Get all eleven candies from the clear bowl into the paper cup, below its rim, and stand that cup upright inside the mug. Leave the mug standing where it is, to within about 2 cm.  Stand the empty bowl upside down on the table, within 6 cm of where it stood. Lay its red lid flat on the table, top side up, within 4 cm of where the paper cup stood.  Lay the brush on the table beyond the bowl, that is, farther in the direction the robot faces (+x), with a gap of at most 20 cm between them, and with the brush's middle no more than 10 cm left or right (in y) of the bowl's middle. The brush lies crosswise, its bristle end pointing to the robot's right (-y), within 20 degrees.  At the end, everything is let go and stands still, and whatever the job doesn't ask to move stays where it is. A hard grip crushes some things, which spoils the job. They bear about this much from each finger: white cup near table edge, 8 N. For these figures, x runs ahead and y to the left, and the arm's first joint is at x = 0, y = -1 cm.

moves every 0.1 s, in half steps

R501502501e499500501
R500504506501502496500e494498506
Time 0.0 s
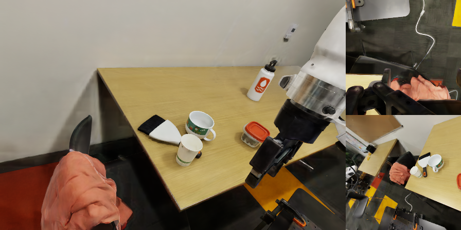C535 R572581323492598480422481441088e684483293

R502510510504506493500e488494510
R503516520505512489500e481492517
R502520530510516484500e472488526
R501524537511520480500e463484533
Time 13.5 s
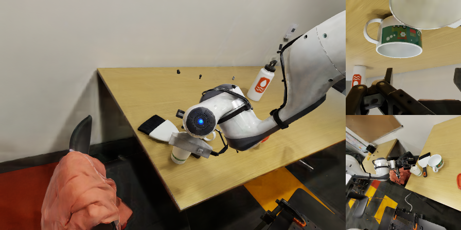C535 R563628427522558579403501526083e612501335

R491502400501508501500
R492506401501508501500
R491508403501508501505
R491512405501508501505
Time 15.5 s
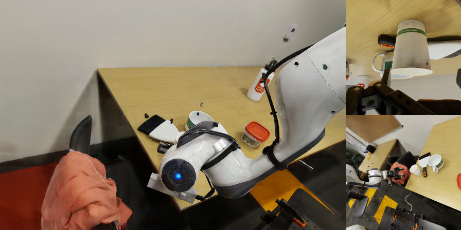C535 R551638393521559578403501526088e605504325

R508498491504510501500
R508496491504510501500
R508496491503508500500
R505498491503506500500
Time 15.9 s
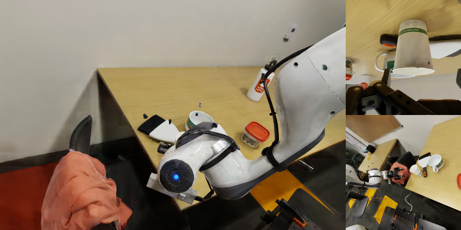C535 R552638392523558578404501528088e605504324

R504500496
R503500497
hold
hold
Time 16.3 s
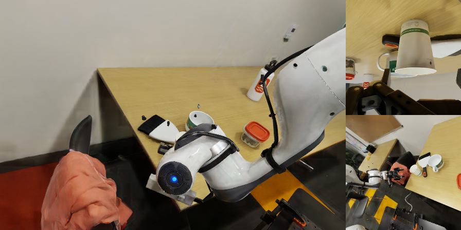C535 R552638392525557578404501529088e605505324

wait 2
R503508511
R506514522
R514530544
R517544563
R517554577
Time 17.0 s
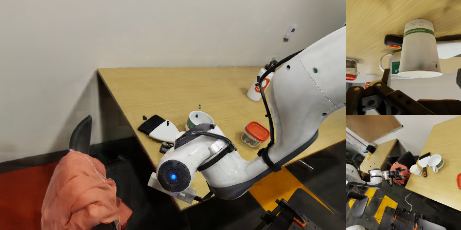C535 R555641396527557578405502532088e603507326

R512558580
R506546564500494503500
R501540554500494503500
R497532544499494504500
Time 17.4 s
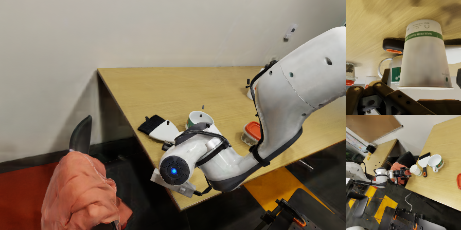C535 R558648405528557578405502533088e600511330

R495530540499492504500
R497526538499492504500
R498524534499492501500
R498518526499494501500e492512500
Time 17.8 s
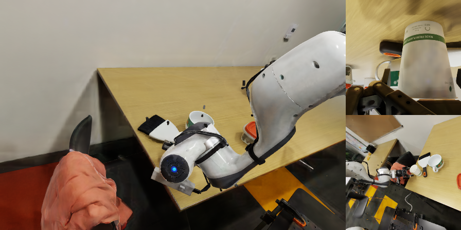C535 R559651409528557578405501533088e599514332

R495516523499492501500e491510497
R496514521499492501500
R496514521499492501500
R496514521499492501500
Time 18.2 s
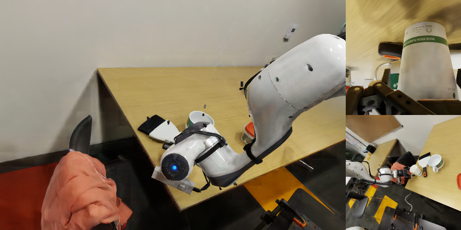C535 R560653411528557577405501533088e598515333

R495512520499492501500
R493508516500492503500
R493506513500492503500
R493504510499492501500
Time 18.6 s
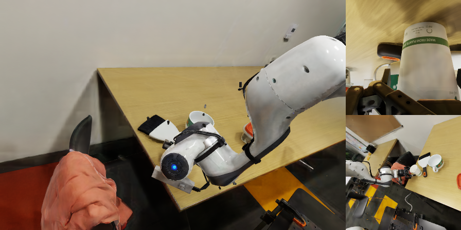C535 R560653413528557578406501533088e598516333

R492504509499492501500
R493504507499492501500
R496502507499494501500
R499502504
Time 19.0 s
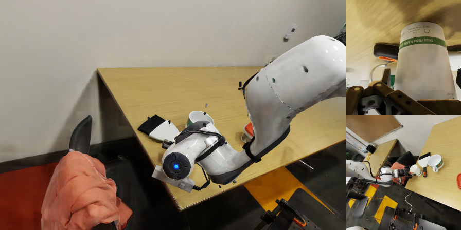C535 R559654414525557578405501530088e598516333

hold
hold
hold
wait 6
R503500500500500500495
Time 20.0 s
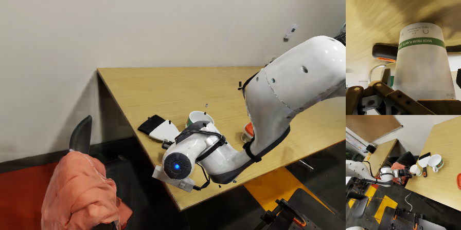C535 R559654414524558578404501529087e598517333

R503498500500500500495
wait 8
R499494499
R499490499
R499480499
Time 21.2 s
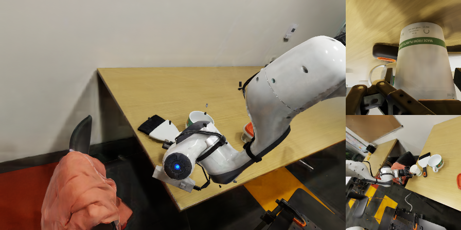C535 R559654414524558578404501529083e598516333

R501470499
R501462499
R504458498
R506452497
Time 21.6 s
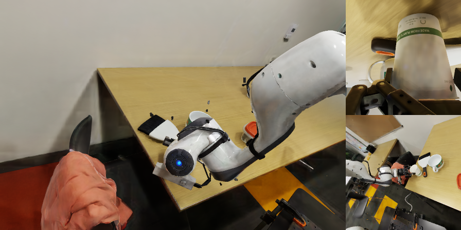C535 R558650414523558578405499530083e599514333

R506448497
R506450497
R507456498
R508468497500500494500
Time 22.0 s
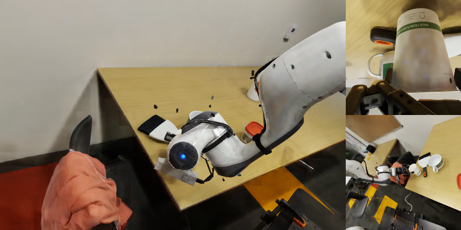C535 R558645414522558578404498529083e602510332

R510478498500502494500
R510486498501502493500
R508490500500500492500
R507490498500500492500
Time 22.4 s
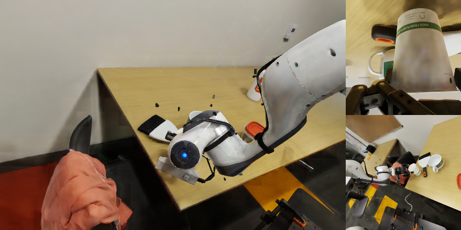C535 R558644414523558578404498529083e603509332

R506490500501500493500
R504490498
R503494497
R503496497
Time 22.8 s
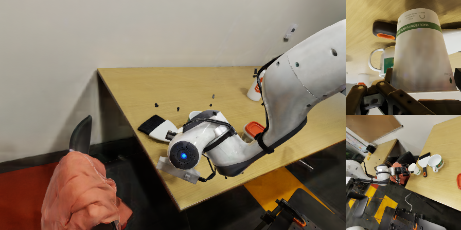C535 R559642414524557579404500528083e603509331

R503500497
hold
hold
hold
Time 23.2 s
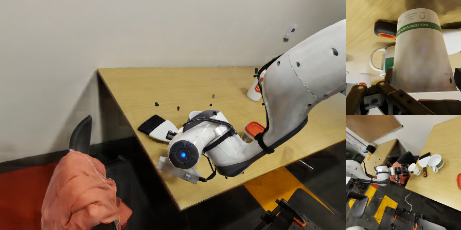C535 R559642414524557579404501529083e603508331

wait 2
R499492499
R499484499
R502462504
R506442508
R513416524
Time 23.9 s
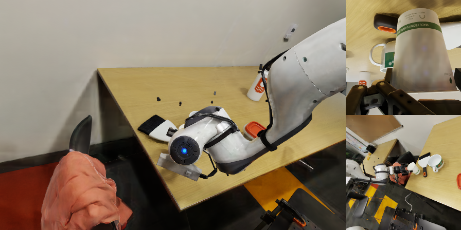C535 R559637415524556579404501529083e606506331

R522398538
R531394552
R535398559
R540414563
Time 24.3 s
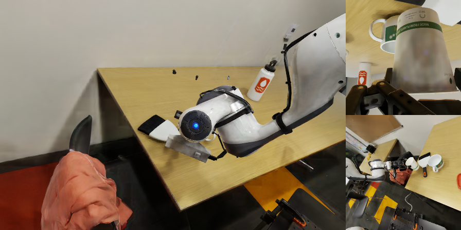C535 R562622422525556579405501530083e614498331

R538428564
R537450568
R533468573
R531486577
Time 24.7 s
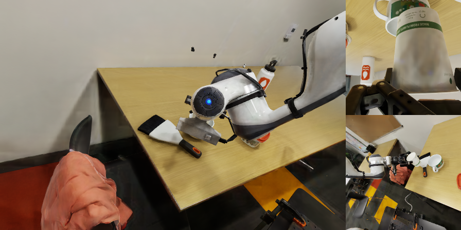C535 R569613431527557578405501532083e620494333

R529498583497494503500
R526506589499494501500
R522510593500494503500
R516518596501494501500
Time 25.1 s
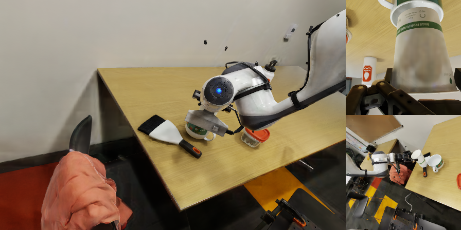C535 R576613441527559576406501533083e622494336

R511526593503492500500
R502528576503492500500
R497530569503492500500
R493530562503492500500
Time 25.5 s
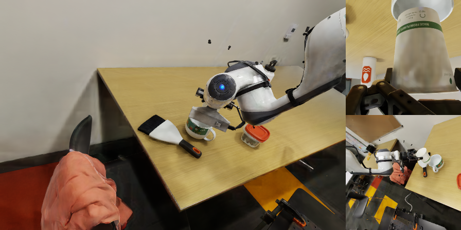C535 R580615449527559576406501533083e621496340

R493528560504492501500
R493526557504492501500
R493524551504494501500
R490520543504494501500
